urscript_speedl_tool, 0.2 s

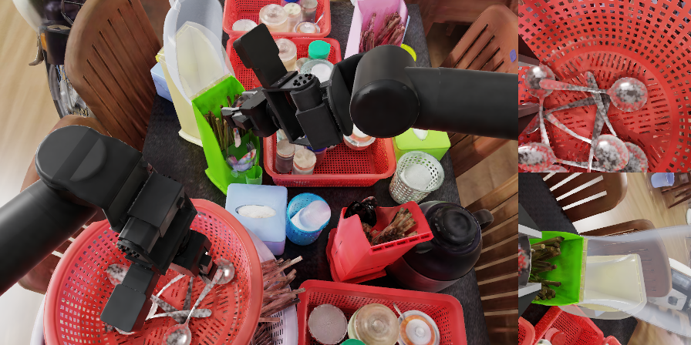R -35 566 443, -54 65 54, 70 -1 71, 43. L -105 657 176, 13 99 -5, -92 14 37, 38. Camera 880, 0 88 48, 100 0 0

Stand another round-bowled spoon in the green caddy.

speedl(in_tool([0.000, 0.000, 0.000, 0.00, 0.00, 0.00]), a=5) # right
rq_move(179) # right
speedl(in_tool([0.016, -0.002, 0.066, -0.19, -0.18, 0.38]), a=5) # left
rq_move(160) # left
